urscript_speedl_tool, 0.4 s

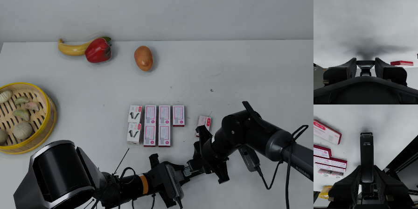R 92 741 178, -28 96 -10, 33 0 -94, 32. L 44 809 161, 79 54 29, -34 -1 94, 33. Camera 830, -3 90 43, 100 3 0

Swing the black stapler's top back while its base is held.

speedl(in_tool([0.099, -0.001, -0.034, 0.01, -0.01, 0.00]), a=5) # right
rq_move(181) # right
speedl(in_tool([-0.002, 0.000, 0.001, 0.01, 0.00, 0.00]), a=5) # left
rq_move(185) # left
